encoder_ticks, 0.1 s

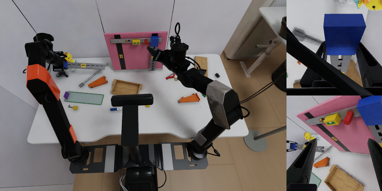R joints 31 93 -74 -12 0 33, 403 -104 288, 85 51 -17, 33 -75 -57, 74. L joints 11 125 -137 72 -5 -80, 452 400 150, 45 1 -89, 89 -1 45, 40. Camera -147 -32 806, 49 -1 -87, -5 -100 -1
2405,3108,1210,1914,2051,2426,74,2178,3465,486,2872,1989,1138,40

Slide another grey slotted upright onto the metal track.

2404,3108,1210,1914,2051,2426,75,2115,3376,555,2762,2038,1320,27
